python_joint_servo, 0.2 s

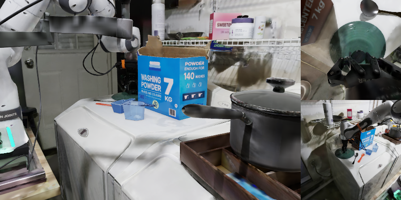R joints -27 37 46 -104 -34 128 -6, 626 150 31, 0 0 -100, -66 75 0, 55. Camera -10 -1000 307, 53 81 -24, 84 -55 0
arm.servo_j([-0.472, 0.645, 0.796, -1.821, -0.590, 2.231, -0.108])
arm.gripper.move(0.055)

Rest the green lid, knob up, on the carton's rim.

arm.servo_j([-0.503, 0.513, 0.894, -1.802, -0.475, 2.099, -0.131])
arm.gripper.move(0.015)
